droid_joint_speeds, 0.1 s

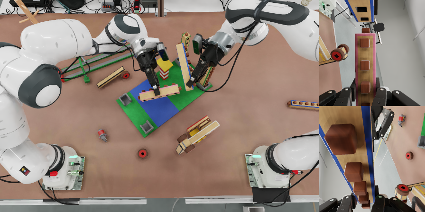R joints 11 4 17 -123 62 83 -39, 257 -102 357, -73 61 -30, 21 -21 -95, 32. L joints -40 29 3 -96 -62 68 58, 236 26 329, -94 -31 -15, -21 19 96, 32. Camera -87 15 1036, 35 1 -94, -1 -100 -1

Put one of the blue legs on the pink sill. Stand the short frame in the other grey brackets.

[0.00, 0.01, 0.03, 0.01, 0.01, 0.03, 0.01, 1.00, -0.01, -0.01, 0.01, -0.01, -0.01, 0.00, -0.02, 1.00]
